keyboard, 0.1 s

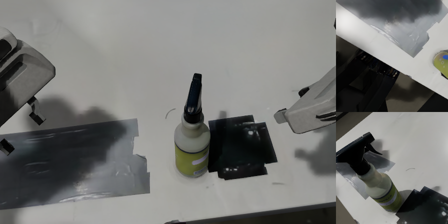R 186 600 428, -66 72 22, 60 33 72, 77. L -240 562 360, 43 89 -17, 69 -21 69, 49. Camera 856, -3 82 57, 100 4 0

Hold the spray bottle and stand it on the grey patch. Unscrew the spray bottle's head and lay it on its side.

R> a2 f4 w4 i1 q1 j1 L> d7 f2 w6 k1 q1 l1
